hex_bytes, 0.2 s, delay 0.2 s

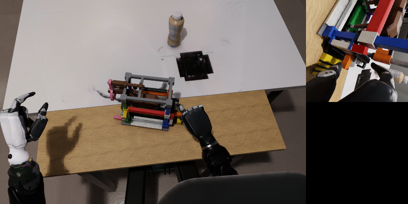R 95 778 348, -42 60 68, -32 -80 51, 52, tips -1 82 174, -2 149 179, -14 100 120, -32 100 120, -50 102 118. L -302 550 280, 53 -1 84, -53 -79 32, 34, tips -1 97 165, -5 146 175, 7 102 116, 26 106 115, 44 111 111. Camera 872, 0 90 45, 100 0 0

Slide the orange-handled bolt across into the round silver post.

7E380E81B80080080080380080080080080080080080080080080080080080080080080080080080080099D800800800800800800800800800800800800800800800
